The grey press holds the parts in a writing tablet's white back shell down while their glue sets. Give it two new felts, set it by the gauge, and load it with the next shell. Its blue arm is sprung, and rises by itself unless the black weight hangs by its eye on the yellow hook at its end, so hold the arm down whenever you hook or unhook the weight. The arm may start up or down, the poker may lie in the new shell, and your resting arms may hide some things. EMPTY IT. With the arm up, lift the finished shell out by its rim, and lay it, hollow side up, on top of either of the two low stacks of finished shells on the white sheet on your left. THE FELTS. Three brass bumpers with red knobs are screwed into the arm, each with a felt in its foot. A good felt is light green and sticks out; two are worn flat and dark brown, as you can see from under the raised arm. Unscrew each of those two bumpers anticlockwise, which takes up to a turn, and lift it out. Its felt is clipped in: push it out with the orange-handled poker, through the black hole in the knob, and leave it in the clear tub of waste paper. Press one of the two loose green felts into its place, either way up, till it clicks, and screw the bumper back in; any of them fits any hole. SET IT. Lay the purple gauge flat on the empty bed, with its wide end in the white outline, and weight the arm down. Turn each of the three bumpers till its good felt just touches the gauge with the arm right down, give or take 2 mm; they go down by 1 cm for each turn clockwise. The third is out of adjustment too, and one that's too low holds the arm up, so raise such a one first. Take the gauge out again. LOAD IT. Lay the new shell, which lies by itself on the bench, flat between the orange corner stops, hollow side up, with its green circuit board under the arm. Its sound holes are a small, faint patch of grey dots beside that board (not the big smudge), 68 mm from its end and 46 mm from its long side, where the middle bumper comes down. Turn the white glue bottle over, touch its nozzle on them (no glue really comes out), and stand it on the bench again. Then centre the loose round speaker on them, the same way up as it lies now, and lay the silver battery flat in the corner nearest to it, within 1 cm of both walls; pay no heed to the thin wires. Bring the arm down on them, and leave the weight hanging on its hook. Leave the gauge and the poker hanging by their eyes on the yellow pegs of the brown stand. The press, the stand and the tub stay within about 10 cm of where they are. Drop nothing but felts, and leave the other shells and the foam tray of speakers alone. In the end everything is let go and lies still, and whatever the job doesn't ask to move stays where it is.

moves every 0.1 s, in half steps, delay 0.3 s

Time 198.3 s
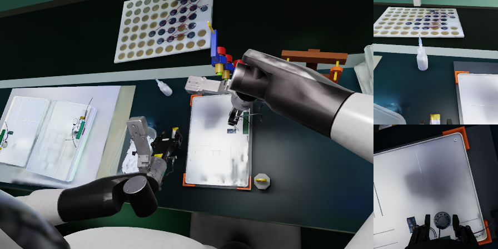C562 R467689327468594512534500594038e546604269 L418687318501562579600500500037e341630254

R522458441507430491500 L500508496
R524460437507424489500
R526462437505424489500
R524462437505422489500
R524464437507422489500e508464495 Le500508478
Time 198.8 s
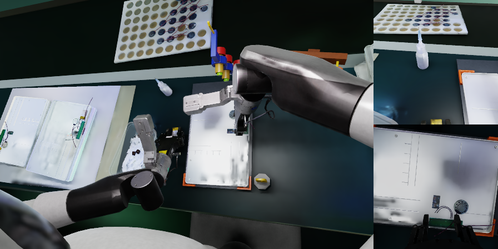C562 R472680315470595500492497600044e550592268 L418692321500561579600500501034e343633252

R524466435507422489500e505466493 Le500510476
R521468434505424489500 L498502496
R523472431511424487500
R525476429513424489500
R526486417521426490500 Le502510476
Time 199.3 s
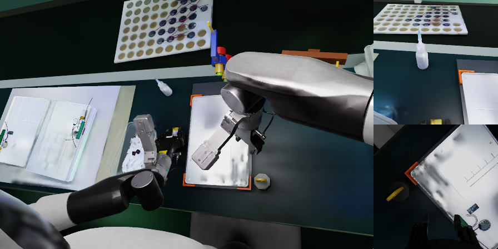C562 R478673296484598487427498569044e553582266 L418692321499561579600500501034e343635250

R525496413531428493500e521458468 Le501512474
R512498440518458496500e510466481
R506494483504490498500
R503496508
R501498506
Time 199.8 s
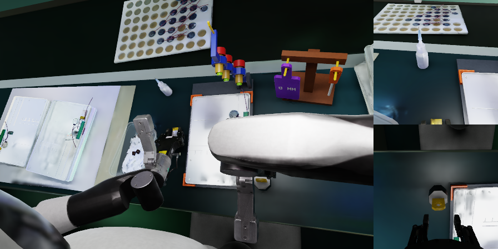C562 R484670275500600499400500508044e556574262 L417692321499562579600500501034e344636247

R500498504
R500498504
R500498504
hold
hold
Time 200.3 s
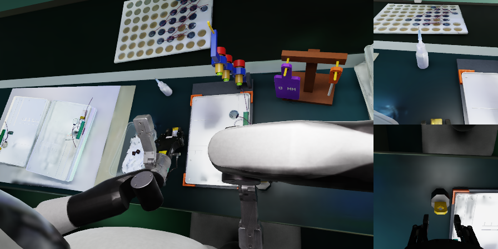C562 R484670276500600500400500509044e556573262 L417692321499562579600500500034e344636247

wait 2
R500534502 L500502500500500500467
R500568502 L500504500500500500467
R501562492 L500504502500500500480
R501538490 L500502502500500500482
R499518494498500500460e491498509 L498502502500500500482e502506484
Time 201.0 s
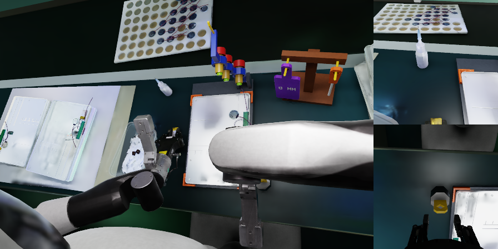C562 R484674277500600502400500509044e555574263 L418692320500562579600500500020e344636246

R499508494498500500460e494494505 L498502502500500500482e502506484
R500500500500500500470
R500500500500500500476
R500500500500500500476
R500500500500500500476
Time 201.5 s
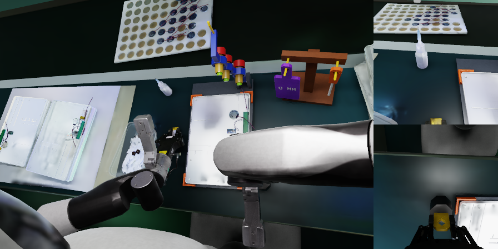C562 R484681276500600500400500509026e553576265 L418692321500562579600500500020e344637245

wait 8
R500480500 L500488500
R500460500 L500474500
R507448507 L519454512503506490490
R518450514 L539440526508512481490e491496489
R545454532 L576446537510512479490e528524495
R569458543e542470434 L608460537506508477490
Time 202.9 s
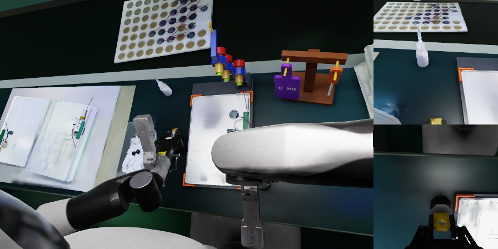C562 R485676276500600499400500509026e555574263 L418690320501563578600500499020e345637245

R584462552e541476430 L627468540504504480490
R582460554 L629474543502502484490
R548474533 L633484539498500484490e622548516
R515490513 L631488539499500486490e627540507
L628506535497500486490
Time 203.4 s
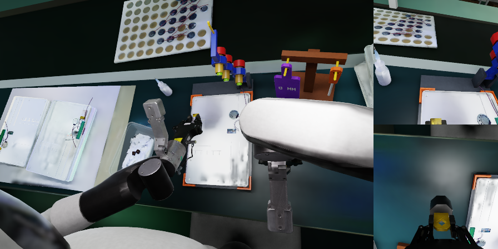C562 R500666284500600499400500507026e562568251 L441682327517559579598484491020e356643248

L624518536495498486490
L573508523499498492490
L523494510
L499492508
L499492508
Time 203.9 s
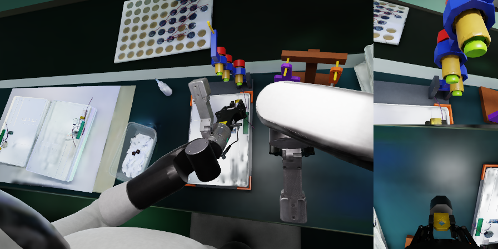C562 R504664287500600500400500509026e565568247 L472685335523560576596474492020e384650253

L499492506
L499492506
L498494504
L500496502
hold
hold
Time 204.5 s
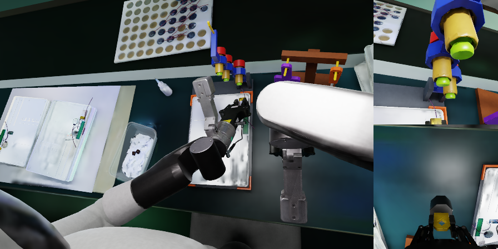C562 R504664287500600500400500509026e565568247 L474685336523560577596473492020e386650254

hold
L505508514
L509518525
L504520520
L499518508
L498510502498500500514
L498502500498500500510
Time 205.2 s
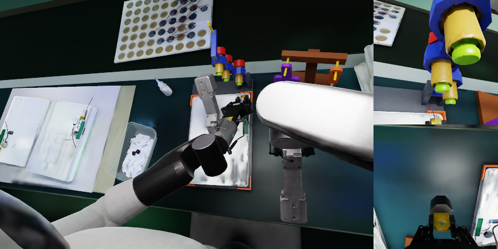C562 R504664287500600500400500509026e565568247 L475686338524559577596472491020e387650254

L500498500500500500507
Le493494515
Le493494515
L496500502
L496502500
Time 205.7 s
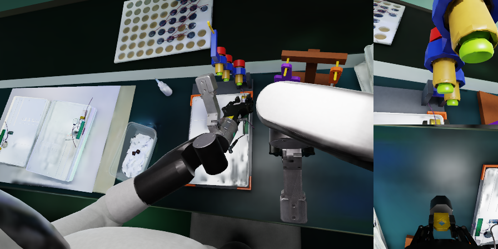C562 R504664287500600500400500509026e565568247 L475688339524559577596472492029e388649255

hold
L495486490
L492470481
L473462473498516498472
L453460471495532494472
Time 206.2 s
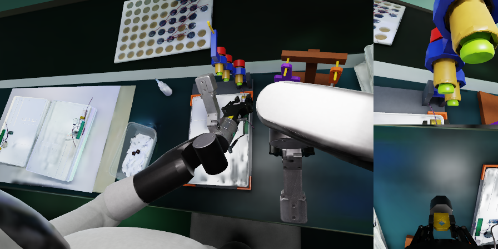C562 R504664287500600500400500509026e565568247 L474686338523559577596472492029e383648257

L415452498493554493484
L398444520491574491500
L395426551493572493500
L417422557491564495500e418400561
L450448547496534498500e468444539
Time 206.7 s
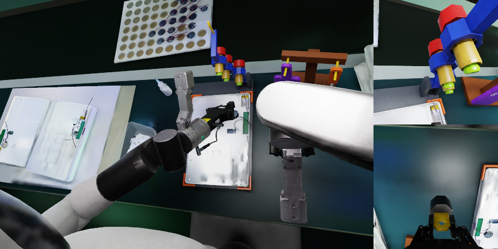C562 R504664287500600500400500509026e565568247 L466677332552561560586464463000e365643258

L476442563492528499500
L499424568483546496500
L512400603485538495500
L532404603484534500500e601382627
L575418571488526505500
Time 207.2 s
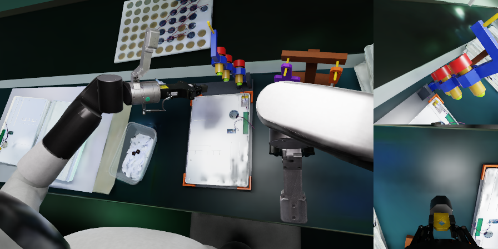C562 R504664287500600500400500509026e565568247 L453659344577562516553453429000e352620276

L605434544491520511500
L576462513494514505500
L525484508
L495502507
hold
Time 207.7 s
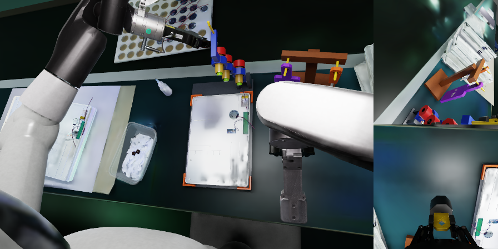C562 R504664287500600500400500509026e565568247 L468643358577564492538445425000e373600298

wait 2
R463498516496500500490 L495502472
R427494531492500503490 L494504442
R409492537500498500490 L489514411
R406492527508500497490 L489522389
R443496512 L488540383e429552449
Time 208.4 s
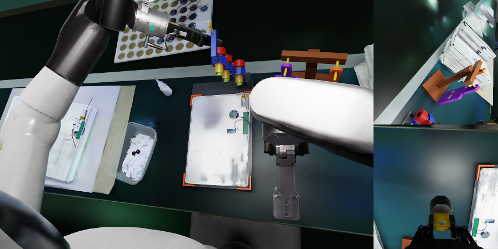C562 R496663290498600497400499509026e561566252 L469642354576565493538446425000e372601296

R482500504e475476515 L491552388e433536450
Re484474504 L488570399
R504498504 L490582404
R502500504 L492590418
L491594433e473516471
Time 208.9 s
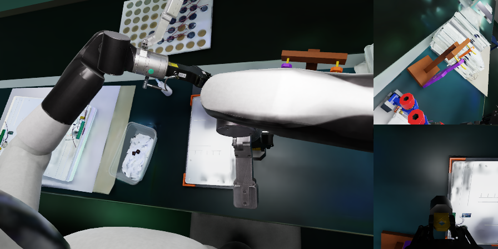C562 R484662293499600500400499509026e551562264 L467650331577564493538447425000e357613287

L493576452e482504484
Re490484501 L491558469
Re492484501 L496530484
L497514492
L498506498
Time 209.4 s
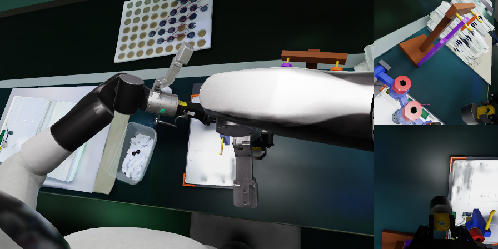C562 R484662293499600500400499509026e550560264 L466668316577564492537446425000e351618279

L498506498
L496506498
L498504498
L498504500
hold
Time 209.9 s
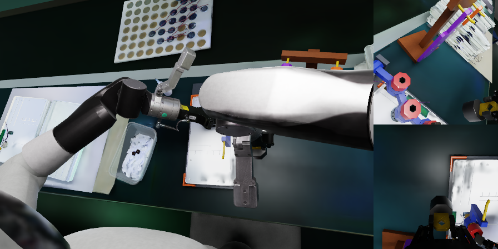C562 R485662294500600500400500509026e548559264 L466671315576564491537445425000e350619278

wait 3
R469512469
R436524438
R417530432496494500490
R415528450496494500490
R426524483
R440520506
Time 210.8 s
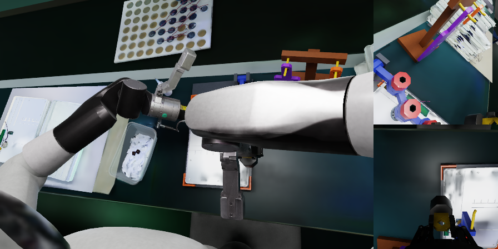C562 R474665286500600501401500510026e542560270 L466671315576564491537445425000e350619278

R470510523
R492504525
R503504526
R502506524
R503506526
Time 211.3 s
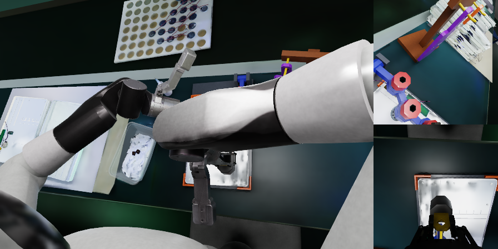C562 R463669287499600500400499509026e531562278 L466671315576564491537445425000e350619278

R503504528
R502508518
R501514506e488500505
R500510498500500498520e490498503
R502502498500500498520
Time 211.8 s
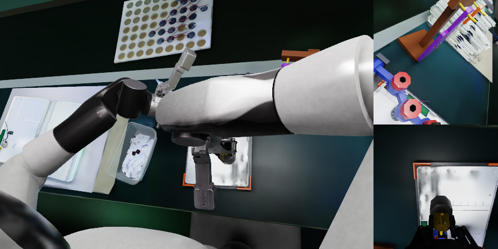C562 R463670294499600500400499509026e530563278 L466671315576564491537445425000e350619278

R500500500500500500516
hold
hold
hold
hold
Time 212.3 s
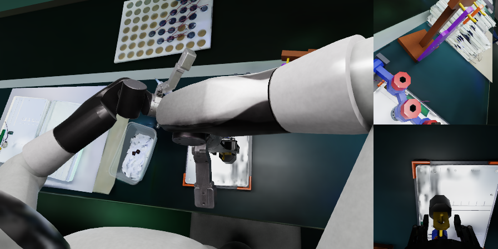C562 R463671294500600500400500509044e530563279 L466671315576564491537445425000e350618278

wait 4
R500482498 L486482501
R500464498 L474464503
R504454500 L470446505502500498540
R510454501 L470440503502500496540
R538454496 L456430504502500496535
R564456494 L446422505502502498515e453444489
R578458492 L440418508e452438487
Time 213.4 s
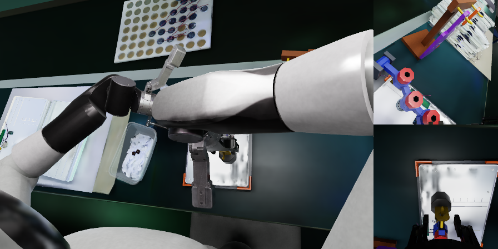C562 R464663293500600500400500509044e534559275 L458665316575565492539446425030e344614276

R582458494e565470431 L439418508
R548474497e536476456 L466448503
R514488503 L494476501
L509488493
L509490493
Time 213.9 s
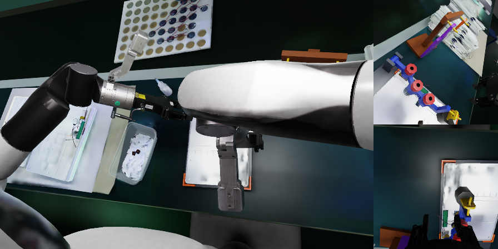C562 R480655292500600500400500509044e545554265 L444650318575566492539446425044e336604273

R498500496 L509490493
R498500496 L508490495
L506492497
L504494500
L504496498
hold
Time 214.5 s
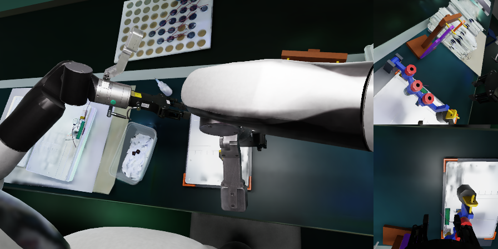C562 R481654292500600500400500509044e546553263 L444648317575565492538446425044e335603273

hold
hold
hold
hold
hold
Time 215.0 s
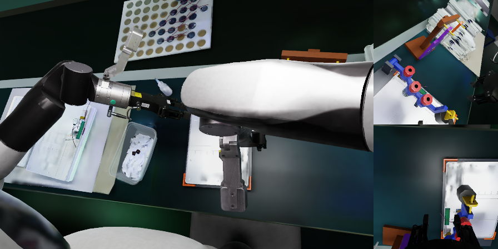C562 R481654292500600500400500509044e546553263 L445647317576565491538446425044e335603273

hold
hold
hold
hold
hold
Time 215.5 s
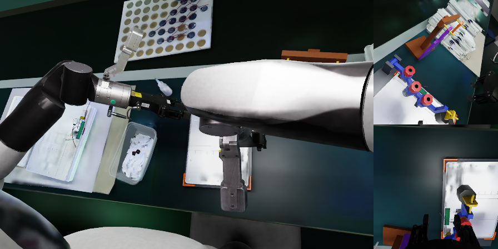C562 R481654292500600500400500509044e546553263 L445648317576565492538446425044e335603273

hold
hold
hold
hold
hold
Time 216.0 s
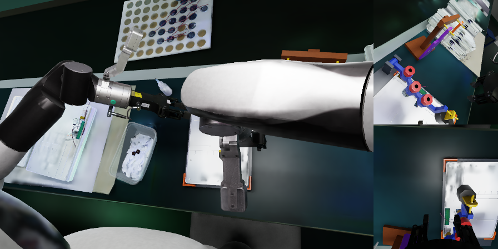C562 R481654292500600500400500509044e546553263 L445647317576565492538446425044e335603273

done
